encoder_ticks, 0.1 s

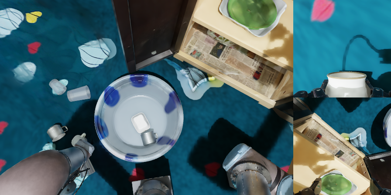R joints 45 -126 110 -93 -70 -42, 376 -274 622, 47 3 -88, -2 100 3, 87. L joints 139 -47 129 -163 -72 125, 99 665 30, -33 9 -94, 92 24 -30, 66. Camera 209 219 1101, 24 -4 -97, -14 -99 0
2560,618,3302,986,1257,1575,87,3629,1514,3516,188,1233,3473,66

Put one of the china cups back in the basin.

2560,618,3302,986,1257,1575,88,3628,1501,3518,200,1233,3472,26
